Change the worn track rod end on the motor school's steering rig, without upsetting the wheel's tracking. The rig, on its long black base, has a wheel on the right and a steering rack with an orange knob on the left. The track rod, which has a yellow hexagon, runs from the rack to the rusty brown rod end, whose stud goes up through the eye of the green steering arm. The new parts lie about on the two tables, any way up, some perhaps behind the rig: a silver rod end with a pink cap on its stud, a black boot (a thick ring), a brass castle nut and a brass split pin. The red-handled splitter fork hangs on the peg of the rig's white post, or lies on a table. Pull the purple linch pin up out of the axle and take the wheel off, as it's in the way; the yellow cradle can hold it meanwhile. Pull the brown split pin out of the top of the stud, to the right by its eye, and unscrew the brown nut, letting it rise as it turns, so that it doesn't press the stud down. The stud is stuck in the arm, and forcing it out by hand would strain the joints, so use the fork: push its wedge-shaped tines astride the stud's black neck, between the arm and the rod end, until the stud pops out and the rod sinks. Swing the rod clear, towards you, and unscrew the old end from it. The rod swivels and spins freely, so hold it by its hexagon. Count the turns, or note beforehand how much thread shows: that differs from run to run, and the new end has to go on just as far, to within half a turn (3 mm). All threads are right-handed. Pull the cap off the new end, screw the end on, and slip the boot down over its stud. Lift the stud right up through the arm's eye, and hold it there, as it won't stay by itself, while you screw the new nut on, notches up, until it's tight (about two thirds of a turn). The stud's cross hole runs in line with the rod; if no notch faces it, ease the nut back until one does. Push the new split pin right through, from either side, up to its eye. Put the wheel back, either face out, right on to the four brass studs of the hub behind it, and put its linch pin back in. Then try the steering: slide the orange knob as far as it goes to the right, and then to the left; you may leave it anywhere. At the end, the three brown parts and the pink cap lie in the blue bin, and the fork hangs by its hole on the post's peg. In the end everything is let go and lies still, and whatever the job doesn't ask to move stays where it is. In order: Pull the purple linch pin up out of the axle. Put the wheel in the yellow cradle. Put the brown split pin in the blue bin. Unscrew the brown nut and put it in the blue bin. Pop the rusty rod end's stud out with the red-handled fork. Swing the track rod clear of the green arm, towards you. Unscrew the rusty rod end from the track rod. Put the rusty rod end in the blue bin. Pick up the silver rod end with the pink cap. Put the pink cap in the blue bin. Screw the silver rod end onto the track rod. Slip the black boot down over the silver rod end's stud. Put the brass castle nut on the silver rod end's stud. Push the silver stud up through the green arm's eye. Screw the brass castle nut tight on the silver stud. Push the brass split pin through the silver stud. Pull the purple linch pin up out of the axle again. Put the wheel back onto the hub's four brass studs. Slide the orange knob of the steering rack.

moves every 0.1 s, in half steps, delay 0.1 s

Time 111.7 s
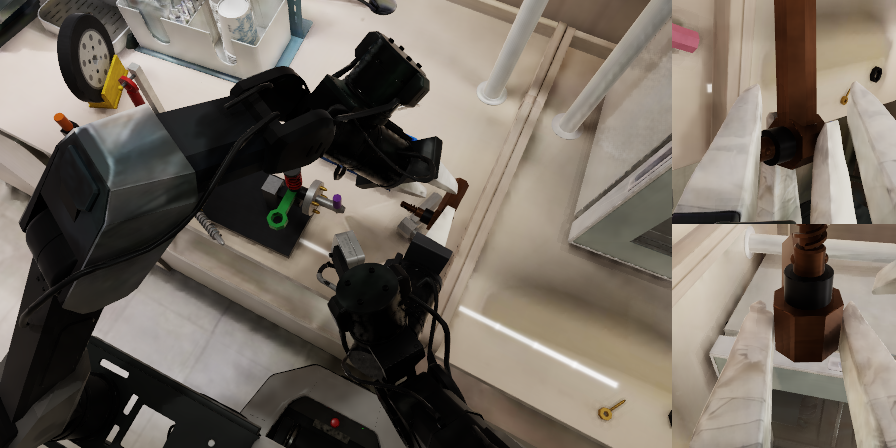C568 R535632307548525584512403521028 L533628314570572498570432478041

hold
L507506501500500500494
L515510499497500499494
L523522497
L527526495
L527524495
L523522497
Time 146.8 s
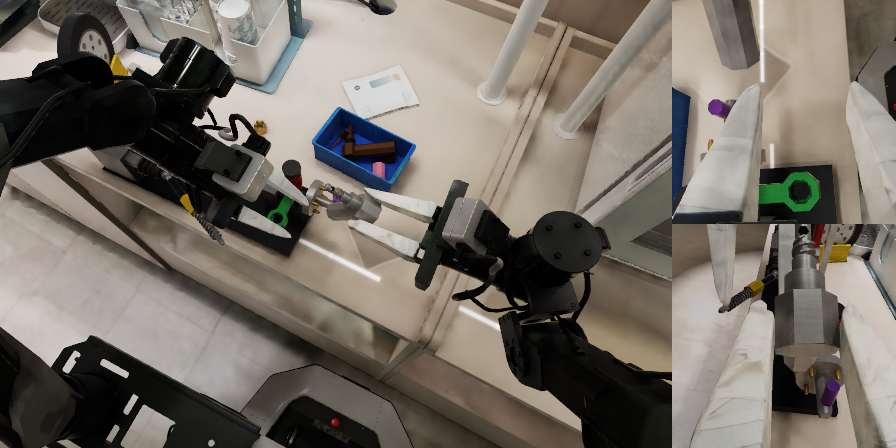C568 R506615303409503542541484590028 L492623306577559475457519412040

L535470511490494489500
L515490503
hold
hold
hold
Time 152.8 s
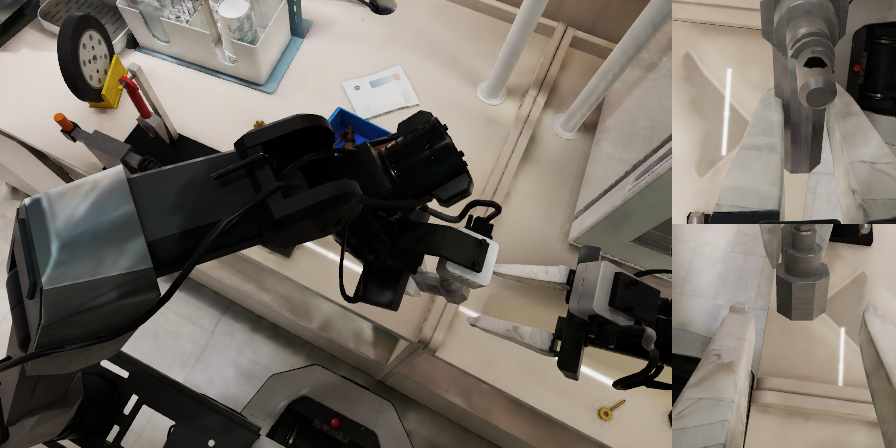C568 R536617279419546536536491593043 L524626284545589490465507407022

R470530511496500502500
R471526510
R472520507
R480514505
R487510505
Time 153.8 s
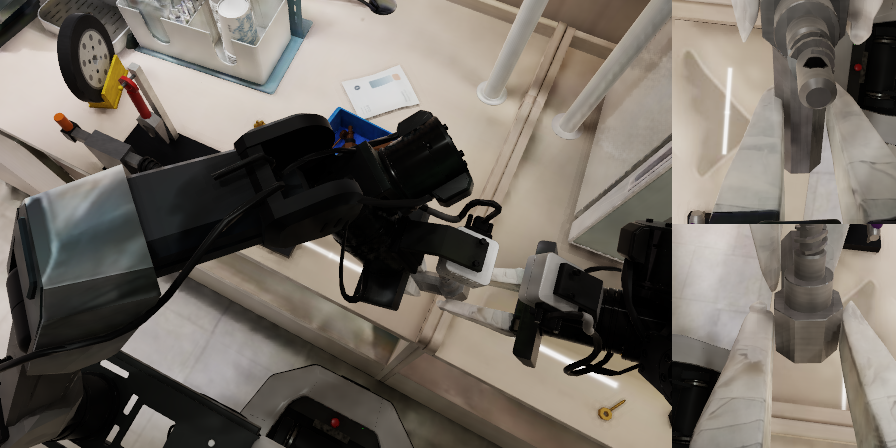C568 R530623282418546535536493593028 L524626284544589490465507407022

R498502501498500501473
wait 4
L500498500501500497514
L500498500501500497514
L500498500501500497512
L497504499
R499494498 L497508499
R499494498 L497506499
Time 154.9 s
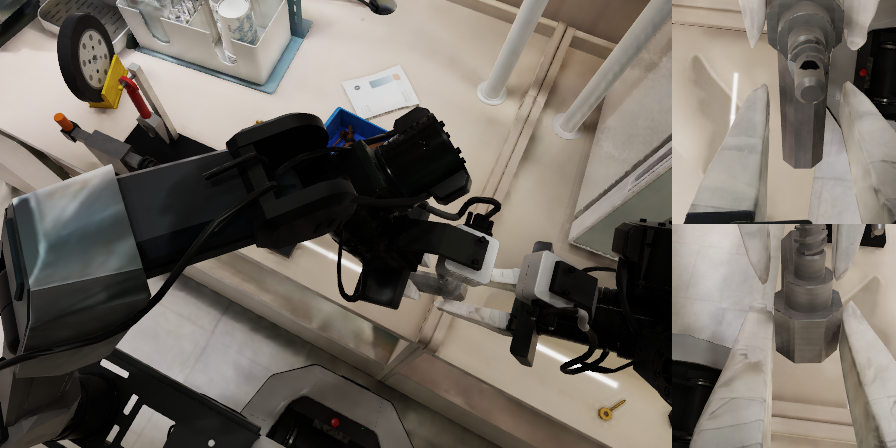C568 R530624282418546534536494593028 L524624284547588491465509407034

L499504498
L500498500
L500494500
L488476504
L477458507
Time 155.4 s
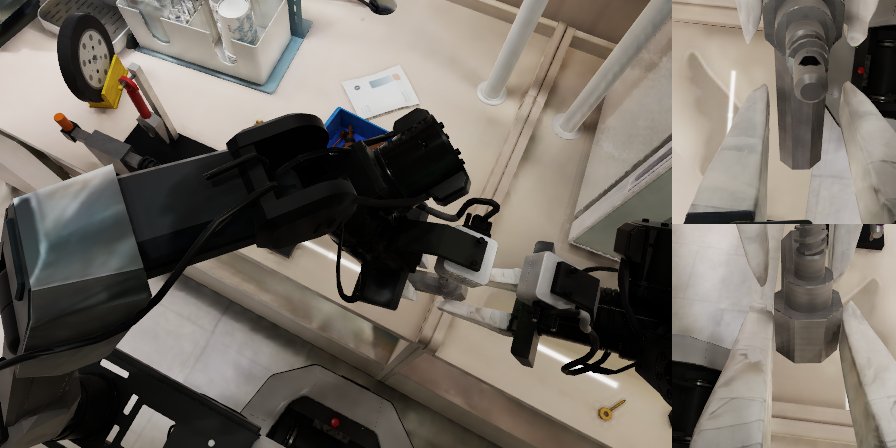C568 R530623282418546535536494593028 L523624284545589490465507407034

L474446511
L476442510
R479508502504504500490 L477468507502502499505
R458516506510508502490 L478494509500504500505
R421536504519512502490 L444518517500512504500
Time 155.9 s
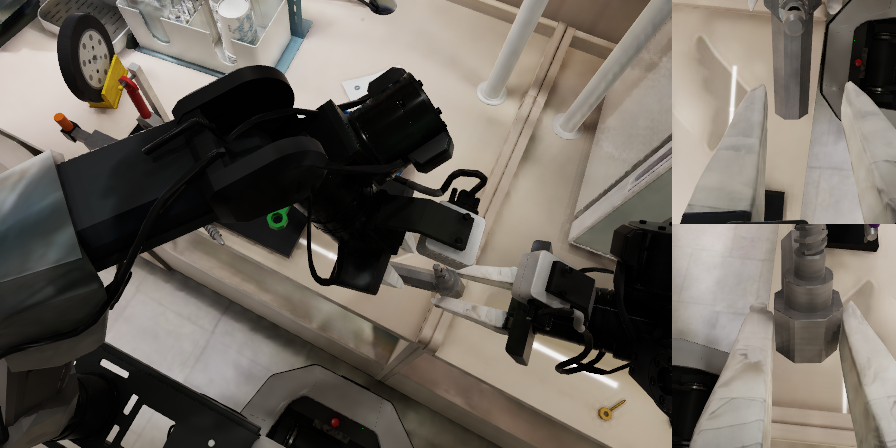C568 R526624283419544539539491592028 L517615285546588490463508407038

R400552506523516502490 L412528529504518507500
R383560503526518503490 L390530536503518510500
R372564504528520506490 L389528534502518508500
R365566504528522506490 L391532533500520509500
R362570503528522506490 L391532533501520511500
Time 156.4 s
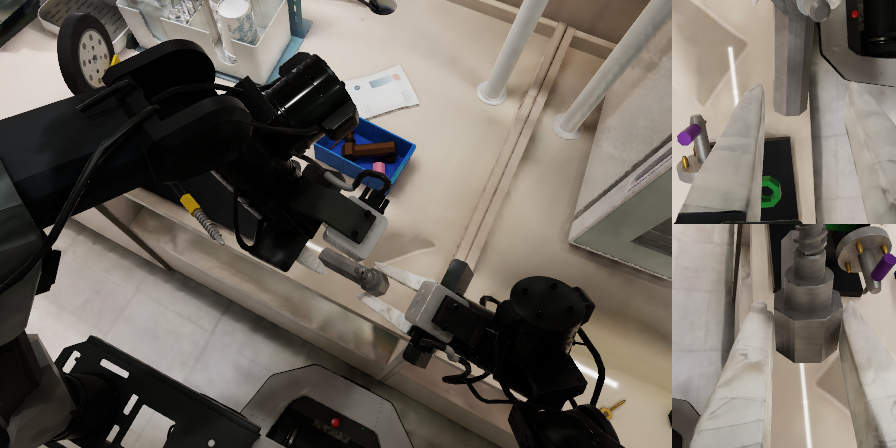C568 R504633287427533560555474580028 L495623293538591484444508417038

R362566498527518504490 L391532533501518511500
R372564500524516503490 L391532533502518508500
R397550505521514503490 L391532533502518508500
R411538507520512503490 L391532533501518511500
R451520505513508503490 L406528527501514511500
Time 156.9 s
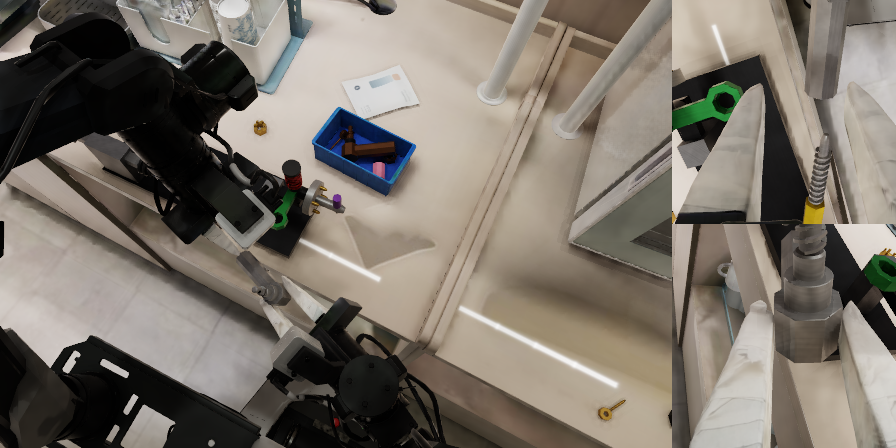C568 R476647288437518576566461564028 L469630300527594479428506431038

R479506502505502502490 L420524523502510508500
R498494505 L454514512500506504500
R504490507 L482506505
R504492507
R503494505
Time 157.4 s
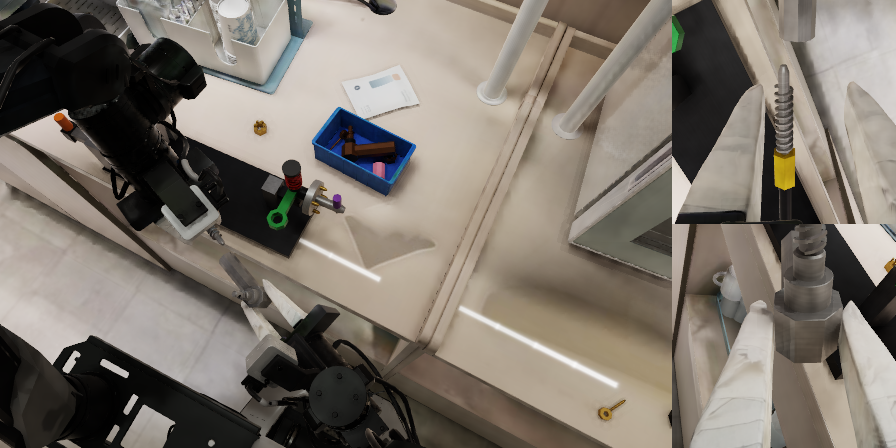C568 R473649287437517576566461564028 L459633303523595478425504434038

R502496504
hold
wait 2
R501498506
R501498511
R500500513
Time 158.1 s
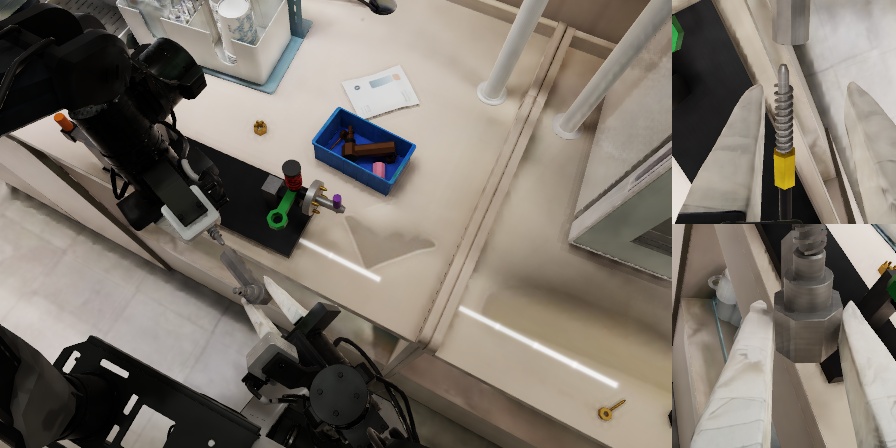C568 R473647289438515577568461562028 L459633303523595479425504434038

R499502512
R498506505
R498508501
R499508498
R499506498
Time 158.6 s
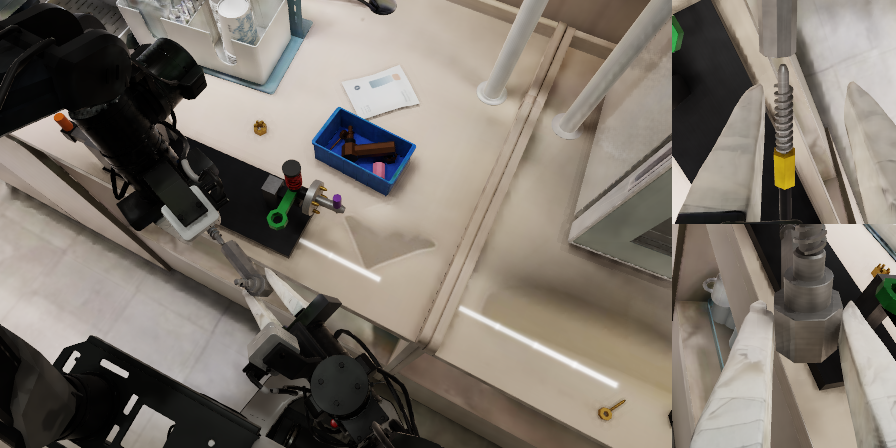C568 R474647291438515577568461562028 L459633303523595479425504435038

R499506498
R499506498
R499506498
R499504498
hold
hold
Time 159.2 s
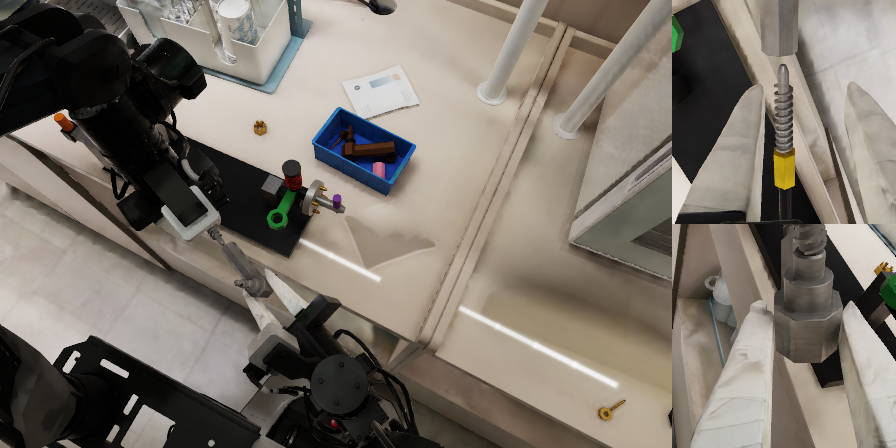C568 R473648290438516577567461563028 L459633303523595479424504435038

hold
R493502499498500501490
R488502499
R492500502
hold
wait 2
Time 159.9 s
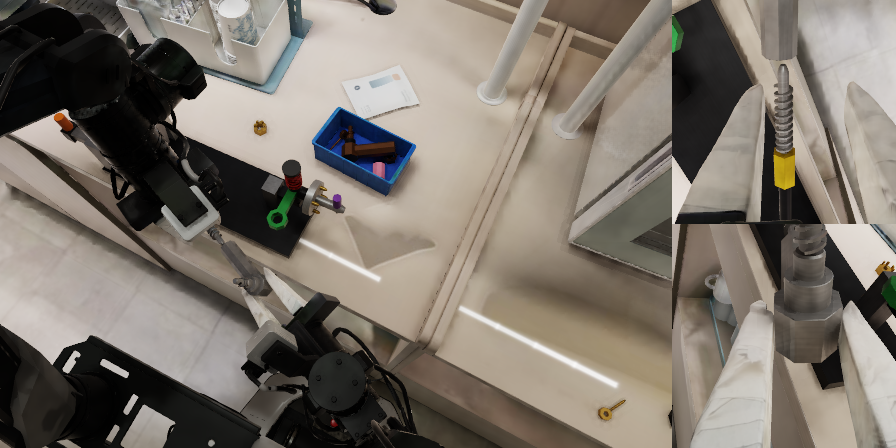C568 R473648291438516577567461563028 L459633303523595479424504435038

R496500502
R492500502
R494500501
hold
hold
hold
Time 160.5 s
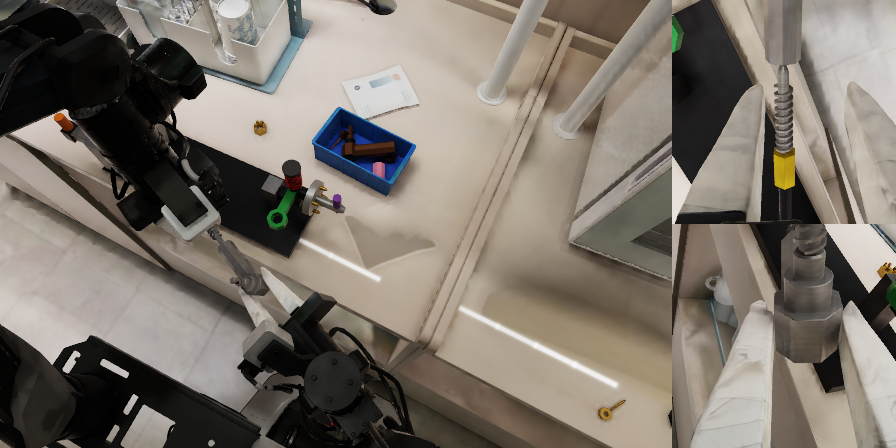C568 R472648291438516577568461563028 L459633303523595479424504435038

R499500503
R498500505
R495500507
R492502511
R489502514
R488502515
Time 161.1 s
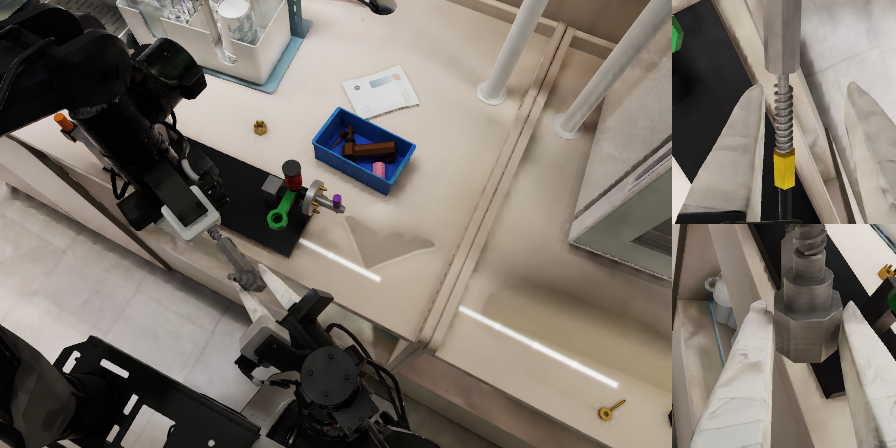C568 R471649293438516577568461563028 L459633303523595479424504435038

R488502513
R491502509
R496500505
hold
hold
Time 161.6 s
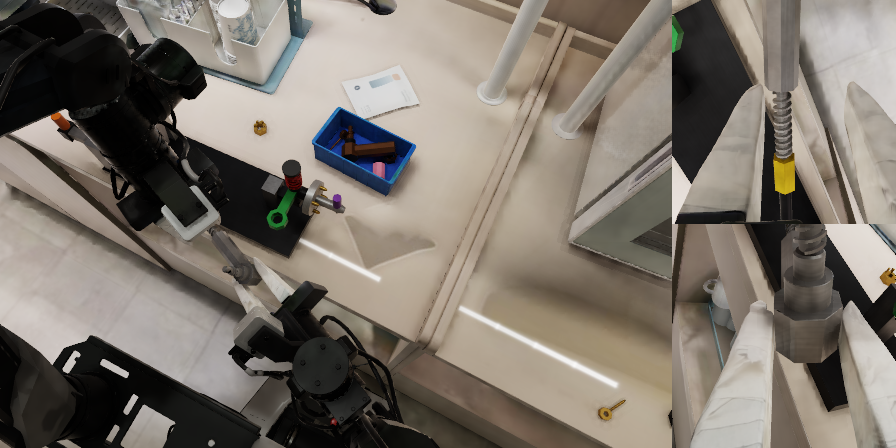C568 R469649295438516577568461562028 L459633303523595479424504435038

hold
L493506508500498500495
L487514518500498500495
L476528532
L468540543
L465544549
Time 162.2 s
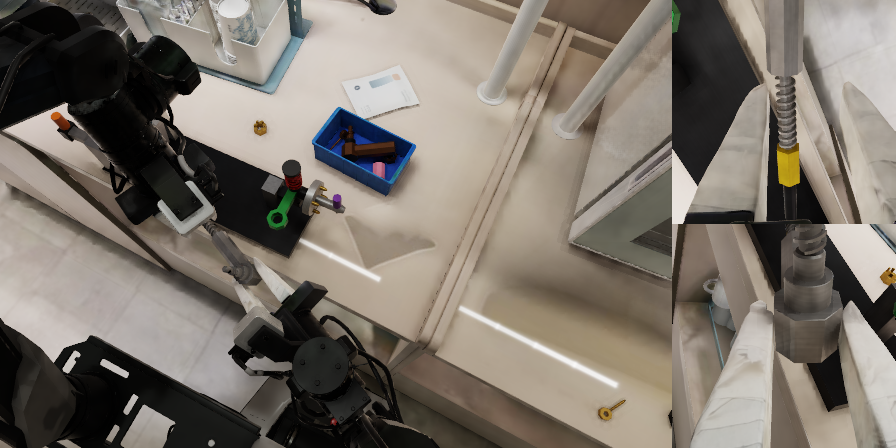C568 R469649295438516577568461562028 L456637308523595479424504435034

L465544551
L465544551501496502500
L465542551
L469540545
L473542539
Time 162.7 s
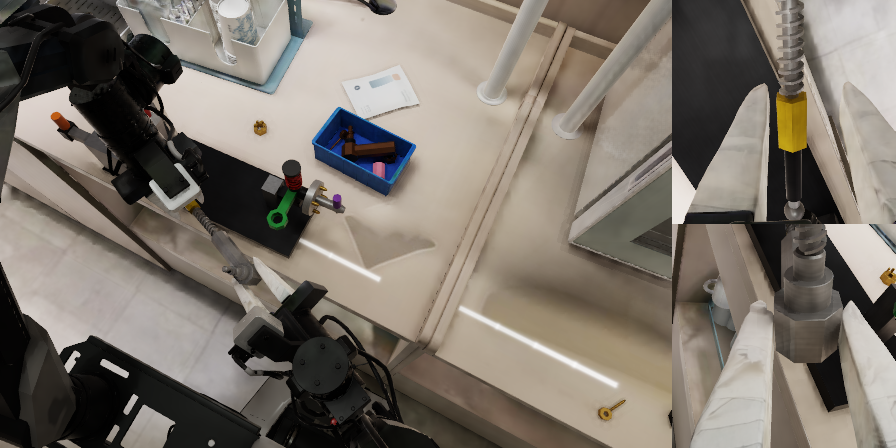C568 R469649295438516577568461562028 L448647319523595479424504435034

L488542520
L500540504
L504530494
L504522494
L503512496500498500465
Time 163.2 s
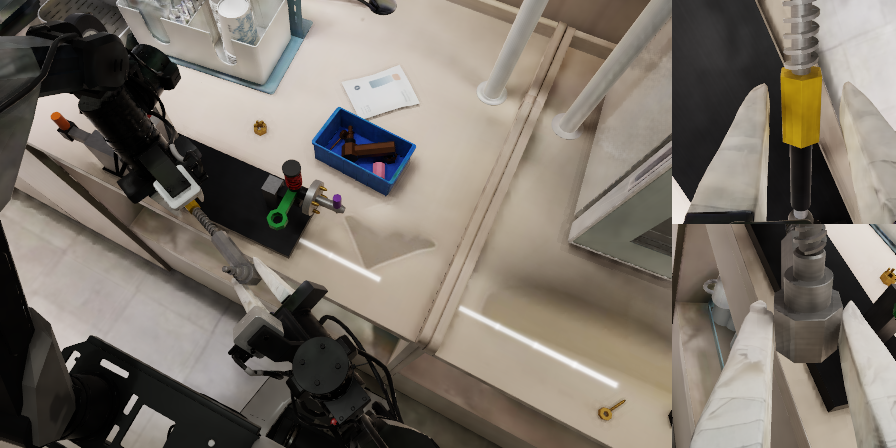C568 R469649295438516577568461562028 L446655322523595480425504434034

L501506497500498500465
L502502499500498500479
L502502499498498501483
L502502499498498501483
L502502499500498500483
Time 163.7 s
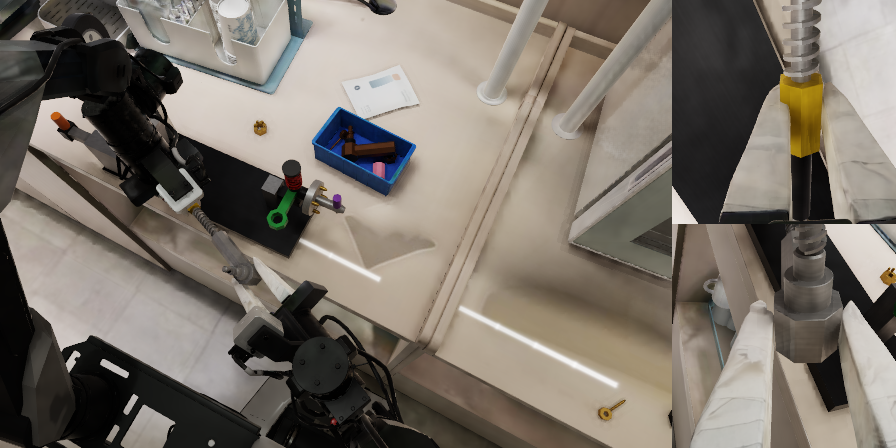C568 R469649295438516577568461562028 L447656322523595480425504434017

L499502498
hold
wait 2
R500500504500498500490
R500500509
R496500511499496503490
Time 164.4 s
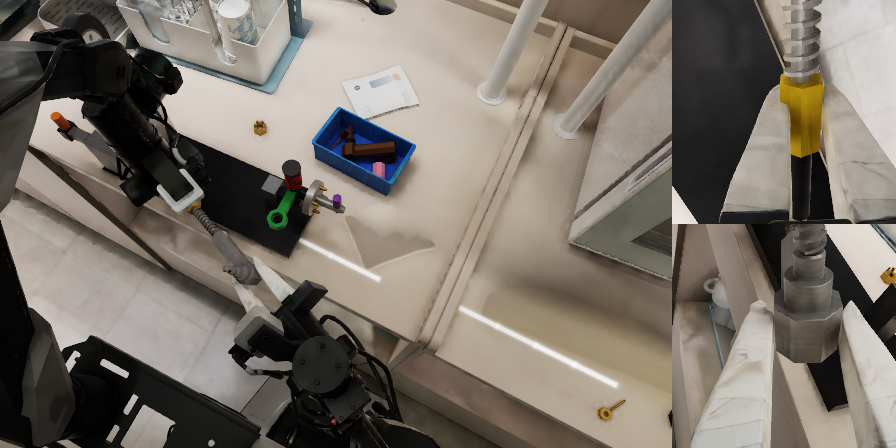C568 R469649296438516577567461563028 L447656322523595481426505433017

R494502514
R493502513501496502490
R496502509
R497502504
R500500504
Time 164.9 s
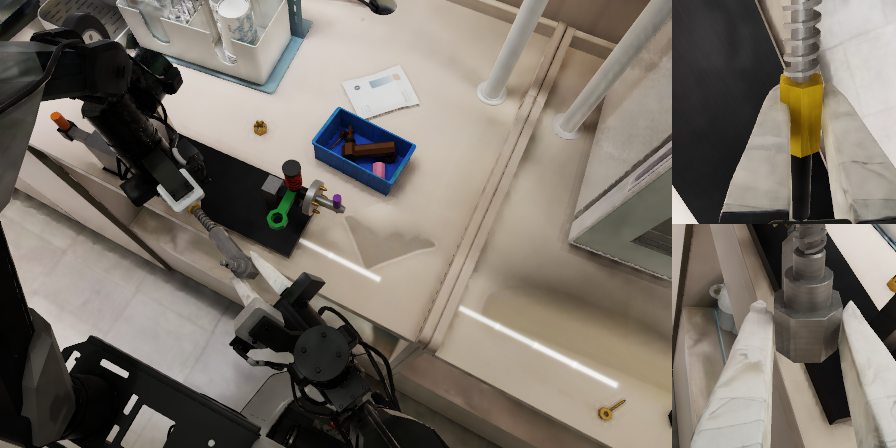C568 R468649297436516575566462565028 L447656322523596481426505433017

R500500504
R500500504
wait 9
R497502504488500515490
R496504506477502530490
R493500504458506550490
R492496502444514567490
R494496501439514569490 L504498498
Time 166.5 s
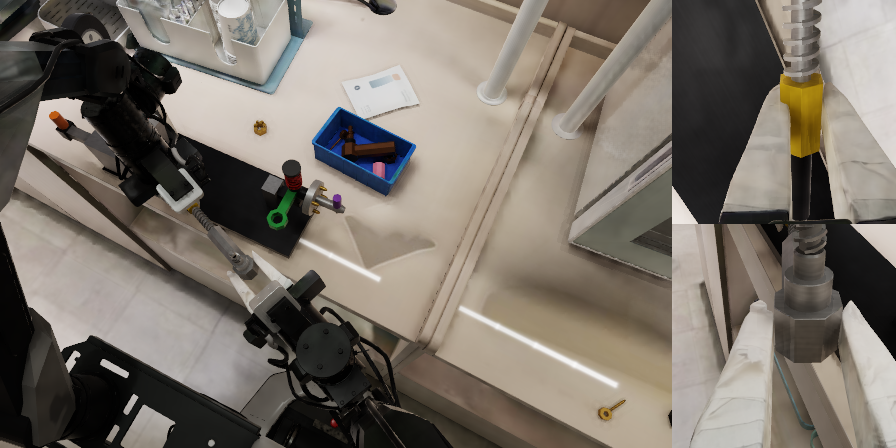C568 R468650298434515574575508566028 L446656322522596482426504433017

R494494501439514569490 L504498498
R494494501437514570490 L504498498
R494492501437514570490 L504498498
R494492501437514570490 L504498498
R494492501437512570490 L504498498
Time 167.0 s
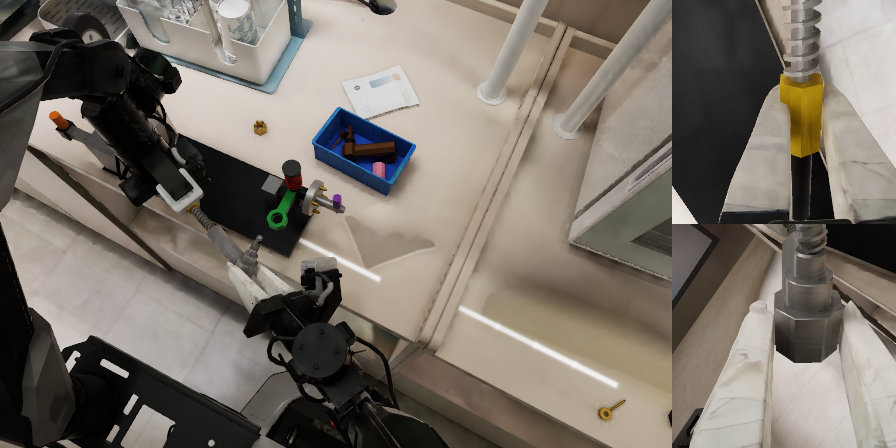C568 R467650298434515574551582528028 L446656322522596481426504433017

R494490501437512570490 L504498498
R494490501439514569490
R497488504440514571490
R498488505440512571490
R498488505440512571490
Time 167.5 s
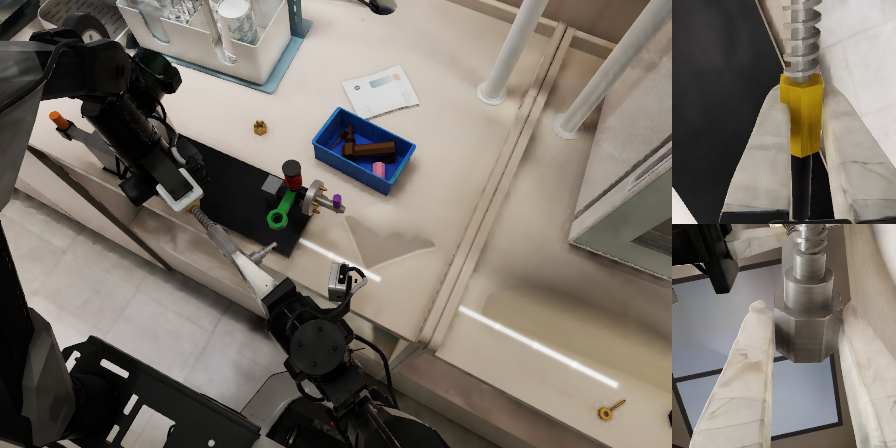C568 R467649298434515574489595470028 L446656322522596481426504433017

R499488507438512572490
R499486507438514572490
R499486507440514571490
R501488506454510555490
R501488506468508539490
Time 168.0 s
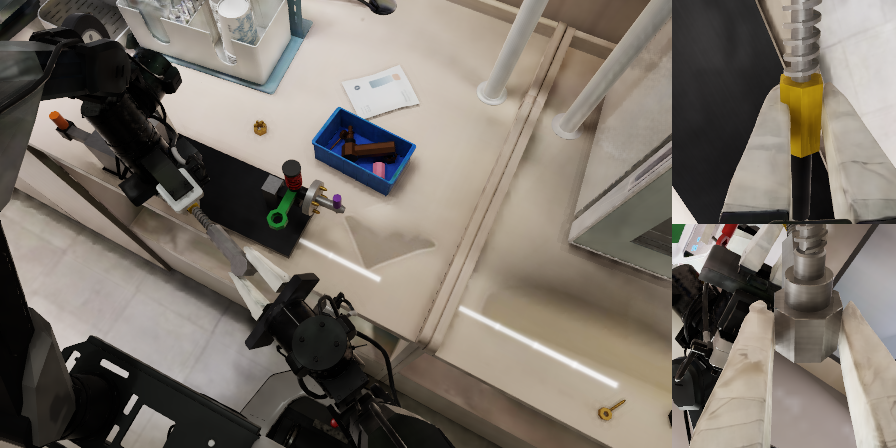C568 R467649298434515573438543435028 L446656322522596481426504433017

R498488505486504521490
R498488505499502507490
R500488504
R500488504
R498488505
R498488505
R500488504
R500490504
R500488504
R497488504
R497488504
R500490504
R500490504
R500488504503500501519
R500488504503500501519
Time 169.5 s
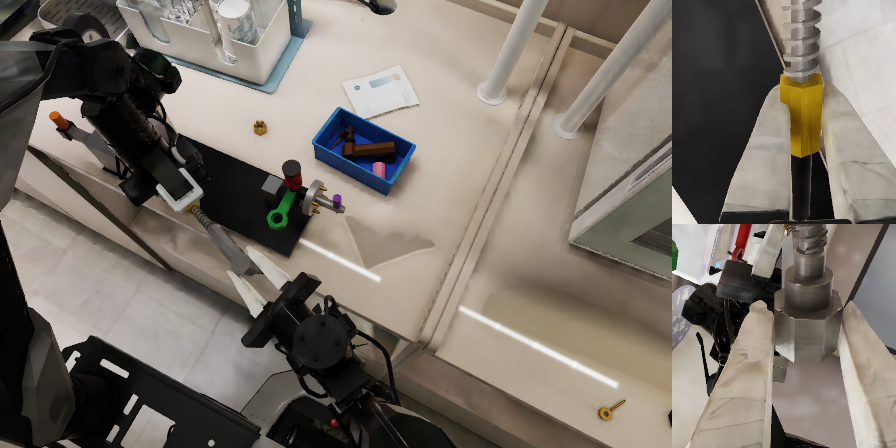C568 R467649298434515573433533433029 L446656322523596481426504433017

R499490503503500501517
R504512498 L496500505
R504522498494500496500 L494500505
R502516499 L494500505
R501512497 L494500505
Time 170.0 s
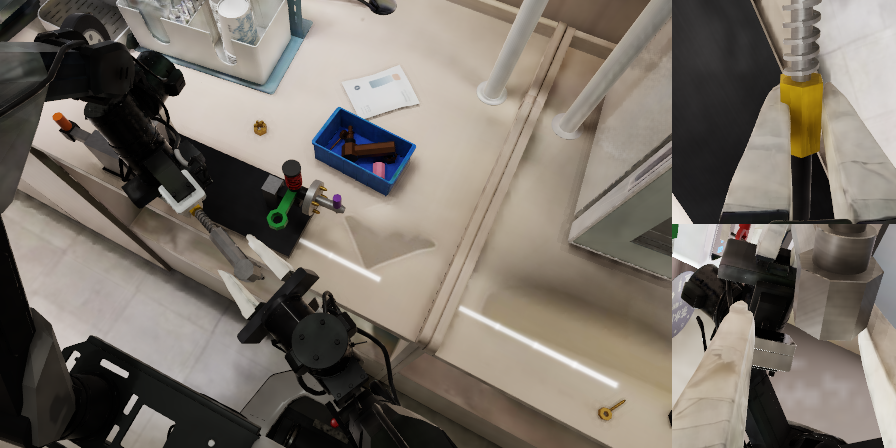C568 R466646299433512573433533433046 L447656321523595480425504434017

R503506496 L496502505
R504506495 L497500504
R521500476 L497500504
R537494459 L497500504
R533492463 L497500504
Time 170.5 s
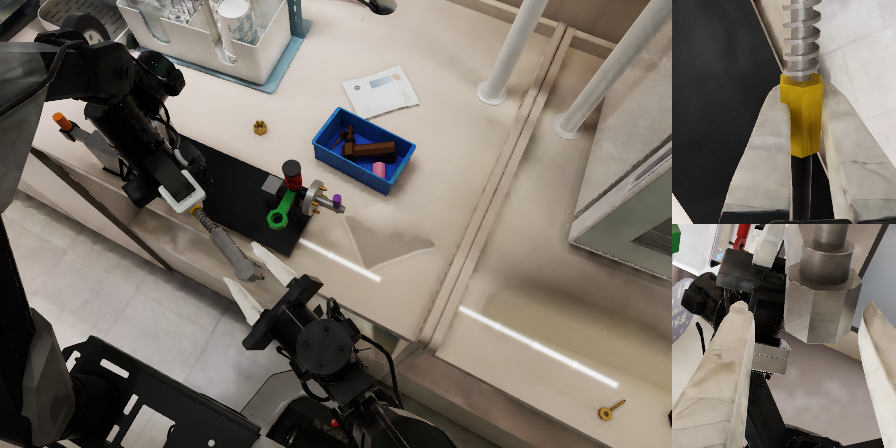C568 R470648295433514573433533433046 L447656321523595480425504434017

R521490476
R512498492521494480500
R504502500541486461500
R504506507554482448500 L496500502500504500490
R504512507561480440500 L496498502500508500490
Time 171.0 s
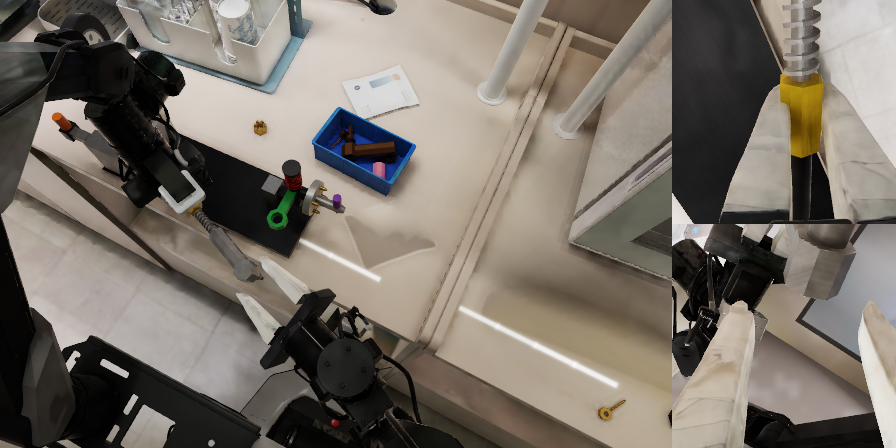C568 R472647292430513571451563440046 L447656321522595480425504434017

R504510507565478438500 L496498500500508500490
R505506509566478440500 L497498499499506498490
R507506510568478441460
R508506507569480442460
R508508507570480444468
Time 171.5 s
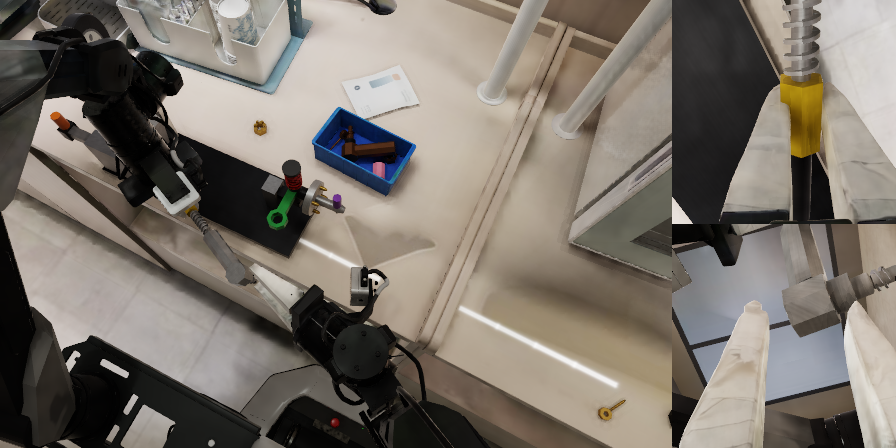C568 R473650293424513564508599490013 L446656321521595479422503437017

R506508508570478444488
R509508509572480443500
R511506508573480445500
R510508506572480448500
R511508508575482449500
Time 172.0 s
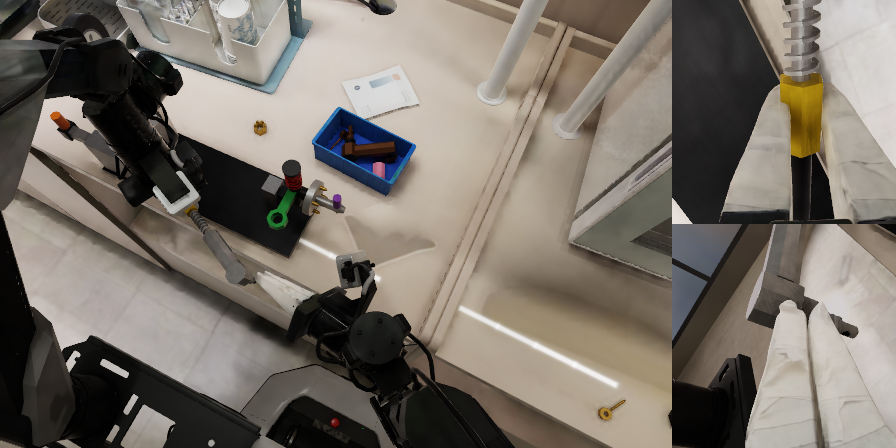C568 R475652294419513558550567555000 L446656321521595478422503437017

R511508508576482450500
R510506506576480450500
R510504506559484461500
R508502507542488472500
R505502504520494487500
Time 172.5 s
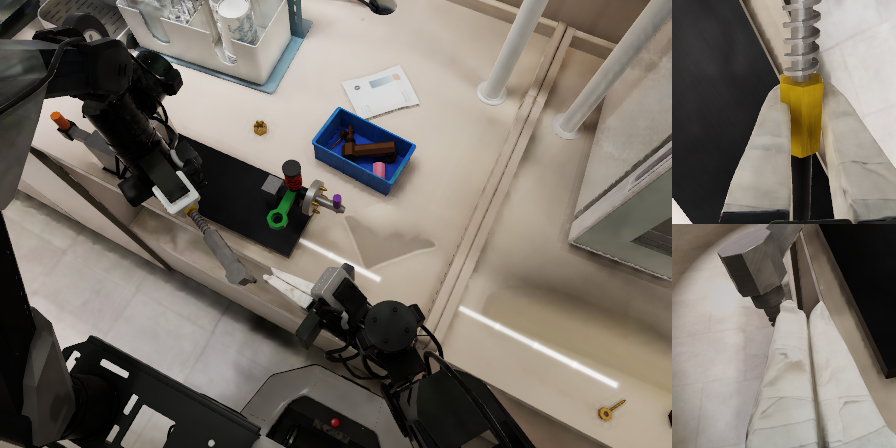C568 R477653295416513553554503584000 L446656321522595478422503437017

R502500504505498497500
hold
hold
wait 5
R493502504
R488504508
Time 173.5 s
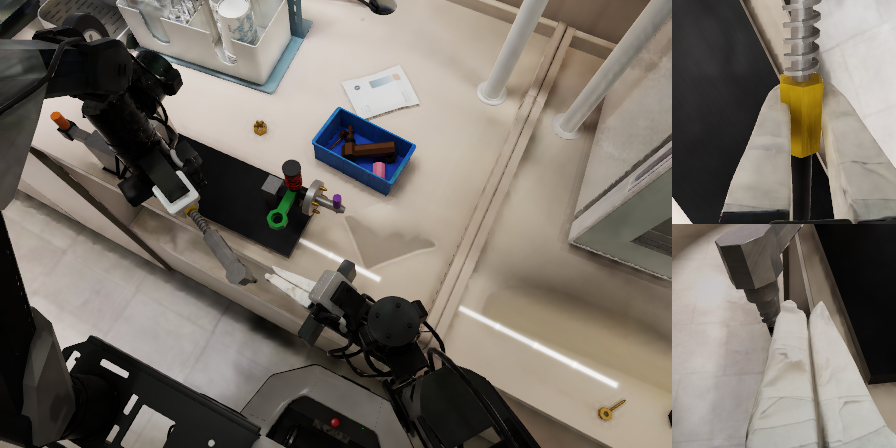C568 R477653296416513553553501585000 L446656321522595478422503437017

R479508520501502502500
R472512530501504502500
R472512525
R477508516501502502500
R484516504
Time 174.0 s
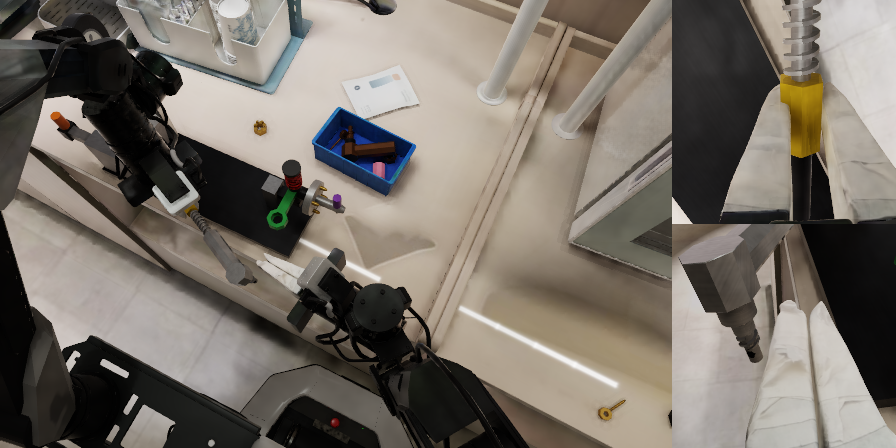C568 R473654301417511555555500584000 L446656321522595478422503437017

R486528489
R469538471
R457534459
R444514452
R439496450
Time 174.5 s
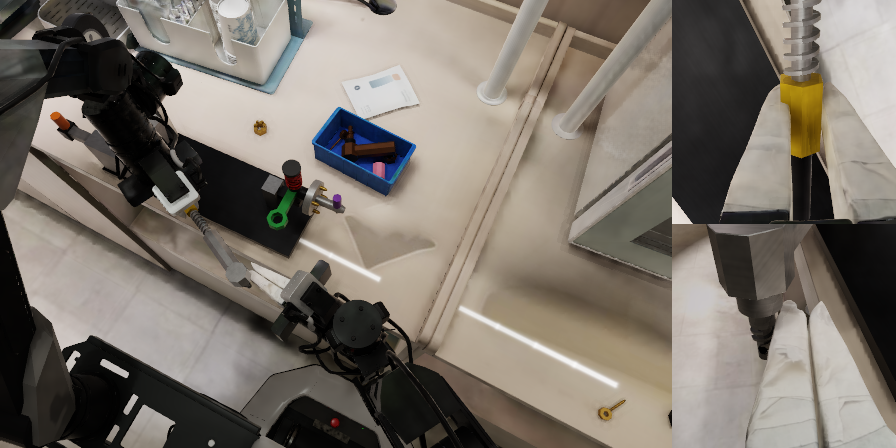C568 R467660297419511557557500582000 L446656321521595478421503438017

R442472456
R439448455500492500500
R450426467501488502500 L506500504
R458406479505488504500 L507502505
R478398496508488507500 L511502508
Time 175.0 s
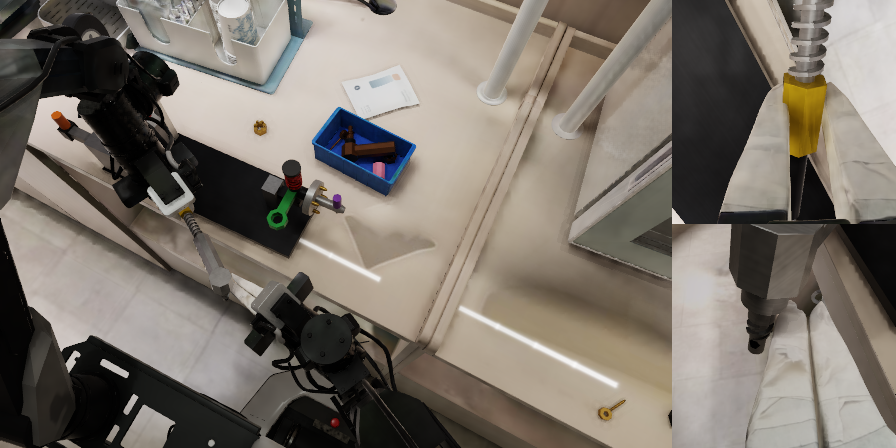C568 R462655294421517558560502580000 L444655320520595477422502438018

R493398508509490509500 L509506509
R513406525512492510500 L509508509
R525414537514494511500 L507512505
R536444544516496510500 L505516504
R541468544515500508500 L501518502
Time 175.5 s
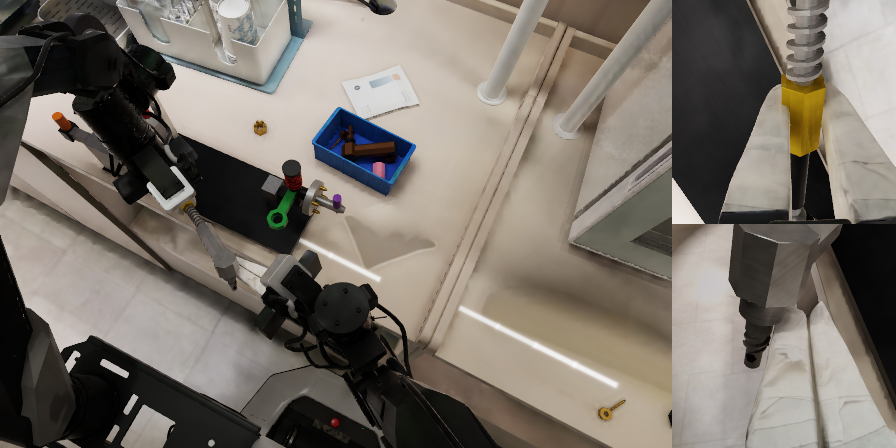C568 R467649299417518553555504584000 L446653322524595480424506435017

R534494536515502508500 L496518497498504505490
R533520530512502505500 L496518497498506505490
R511554504 L497510499
R493576486
R473564469 L496496502
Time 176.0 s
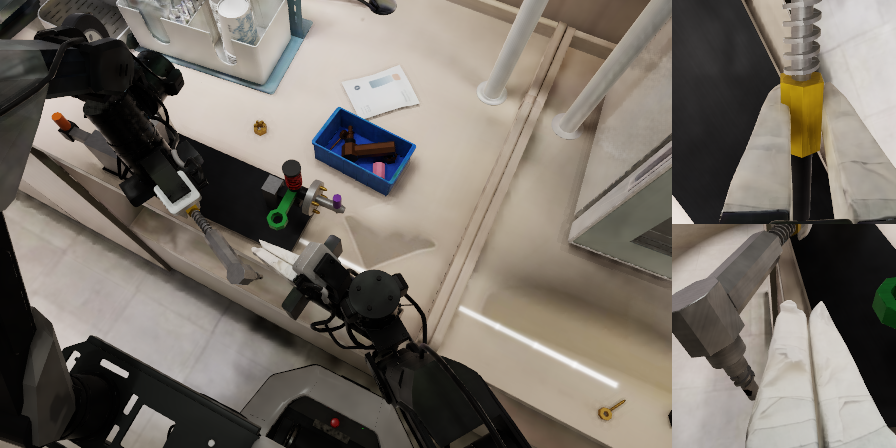C568 R472654304417511555555500583000 L446656321522595478422504437017

R459552458 L497496499
R448526455
R442504451
R440480452
R442460456
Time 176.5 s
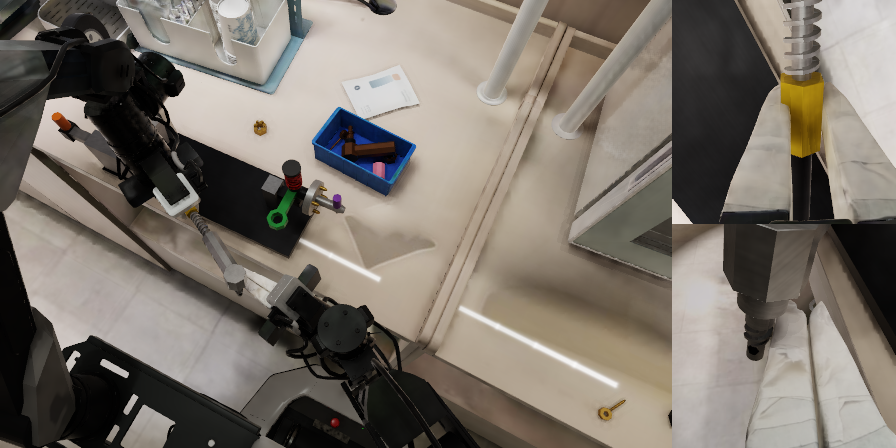C568 R463661297419513558558500581000 L446656320520595477421502439017

R445434463502492504500 L504498503
R449412470505490504500 L505500504
R470400490505490506500 L508500507
R486390507509490509500 L508502507
R506390524513492512500 L508506507
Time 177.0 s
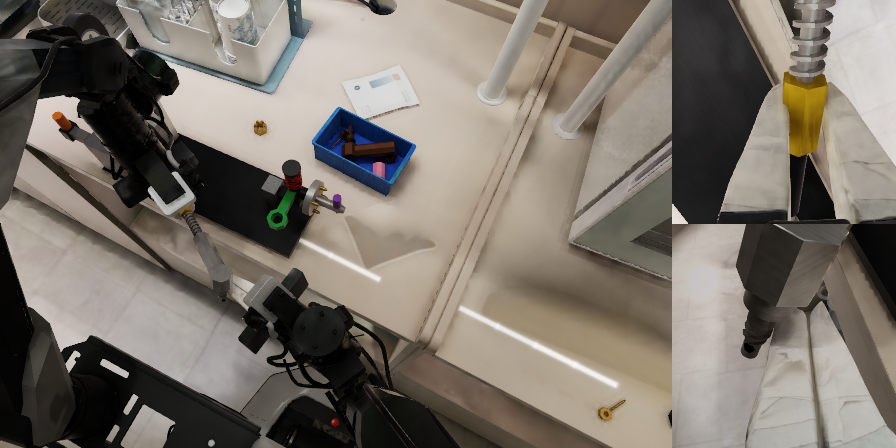C568 R461655295419520556557504582000 L445655320521595478423503437018

R521396537517496512500 L506510504
R534422545517498512500 L505514502
R541454546513498509500 L502514499
R537478542515500508500 L498514496497504504490
R538500539515502508500 L497514495497506504490
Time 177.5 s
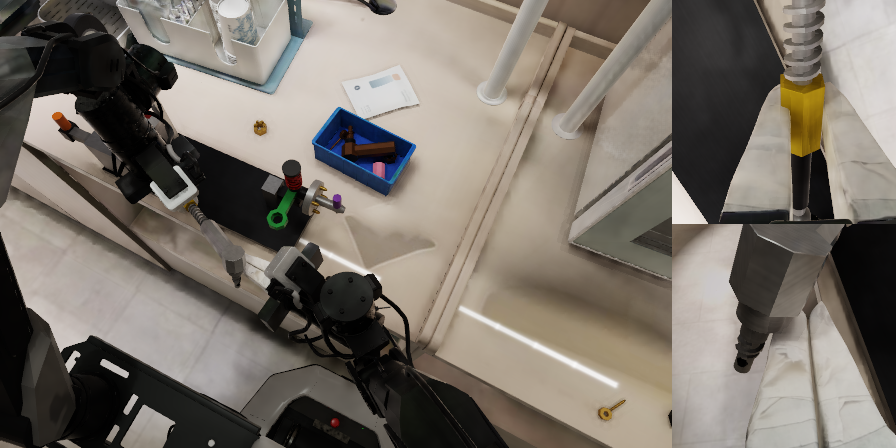C568 R467648302417515553554503584000 L446654322524595480424505435017

R522534516509502504500 L495512496497506504490
R504574494 L496506497
R483578475
R466568464
R452540455
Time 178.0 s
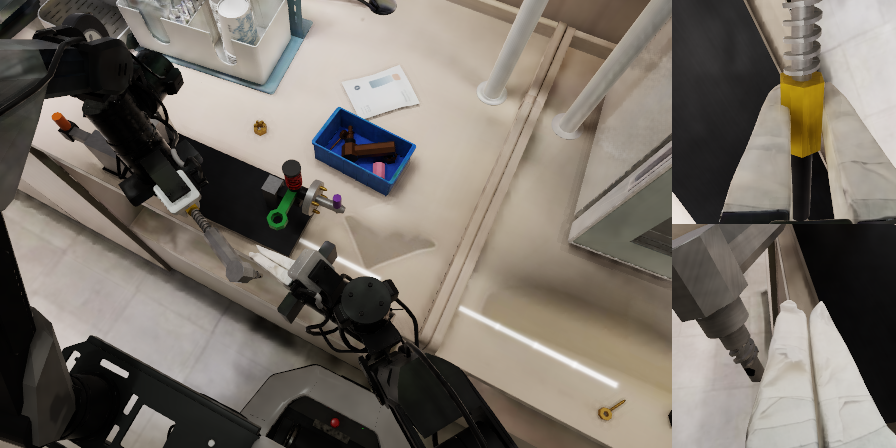C568 R469659302417511555556500583000 L446656321522595478422504437017

R444520452
R442494453
R441472454
R445446463
R444424465501490502500 L504498503
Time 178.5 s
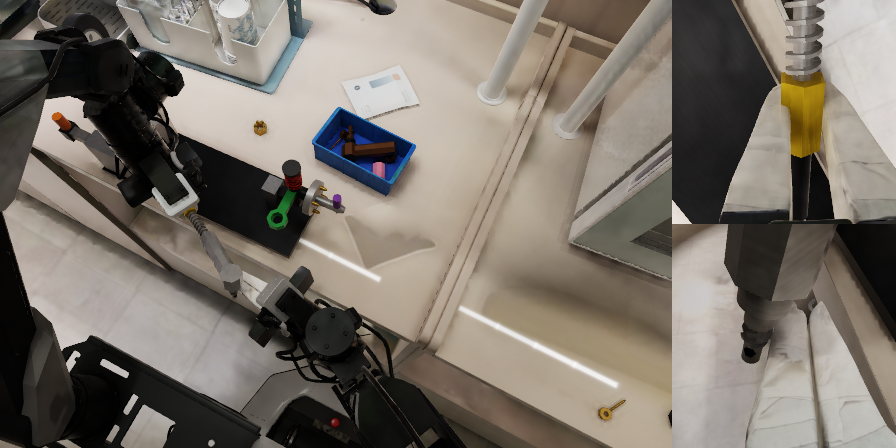C568 R459659295419513557557501582000 L446656321521595478422503437017

R475414495502494504500
R502416517
R512420523507500505500
R516420528511502508500
R511436521511502508500 L497506499
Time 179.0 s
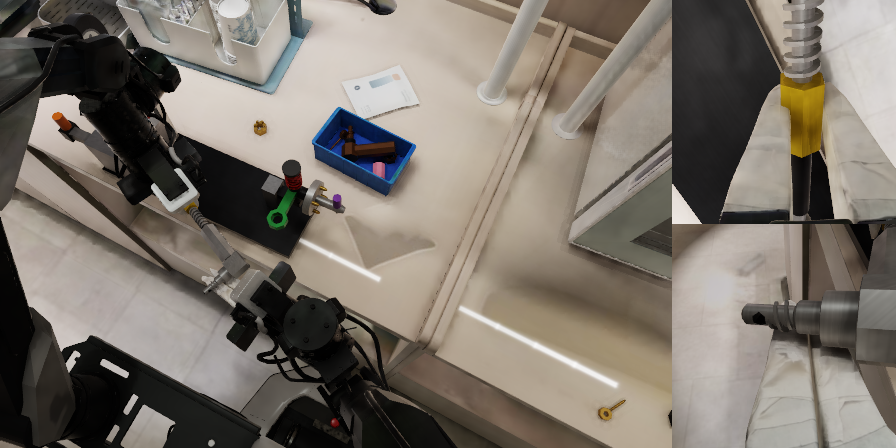C568 R457650294417517552554503584000 L446655321523595479423505436017

R506444517511502508500 L497508499
R504446516513502507500 L496508497
R503448514513504507500 L496508497
R504448516513504507500 L496508497
R504448516513504507500 L496508497
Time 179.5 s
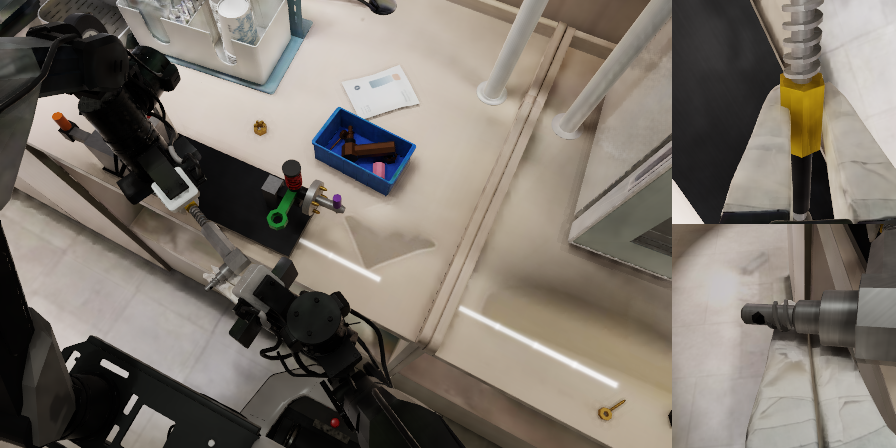C568 R457649295416517552553503585000 L446654322523595480423505436017

R503452514511504508500 L496510497
R503462510510502506500 L495512496
R502468508507502505500 L495514496
R502472508507502505500 L495514496
R501474506506502504500 L495514496
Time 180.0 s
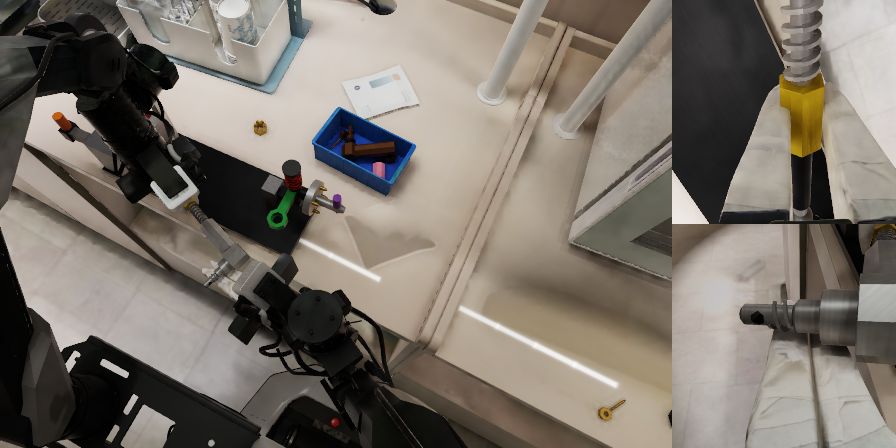C568 R457647295417516553554502584000 L446654322524595480424506436017

R501476506506502504500 L495514496
R500476504505500504500 L495514496
R500478504 L495514496
R500478504 L495514496
R499480503 L495514496
R499482503 L495514496
R499482503 L495516494497504504490
R499484503 L495516494497504504490
R498484501 L495516494497504504490
R498486501 L495516494497506504490
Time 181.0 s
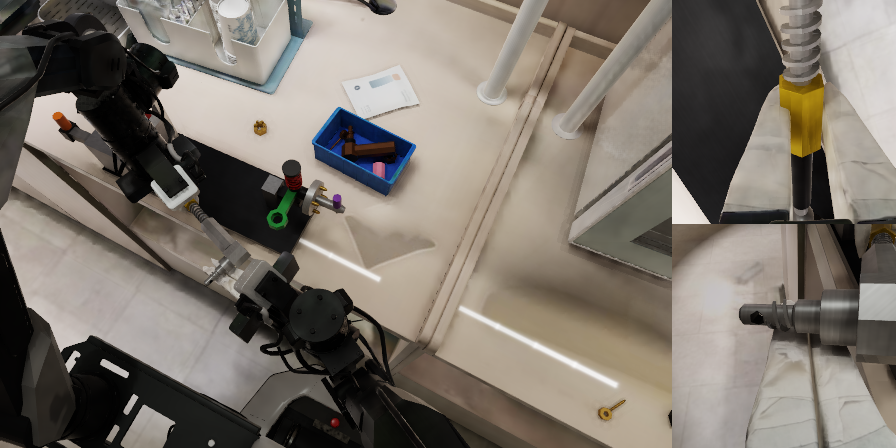C568 R458646296417515553554502584000 L447654322524595481424506435017

R498486501 L495516494497506504490
R498486501 L495516494497504504490
R498486501 L495516494497506504490
R498486501 L495516494497506504490
R498488501 L495516494497504504490
R498488501 L495516494497504504490
R498488501 L495516494497506504490
R498488501 L495516494497506504490
R498488501 L495516494497504504490
R498488501 L495516494497504504490
R498498501 L495516494497506504490
R500510500 L495516494497506504490
R499522498 L495516494497504504490
R497536499 L495516494497504504490
R497548499 L495516494497506504490
R497560499495502496500 L495516494497506504490
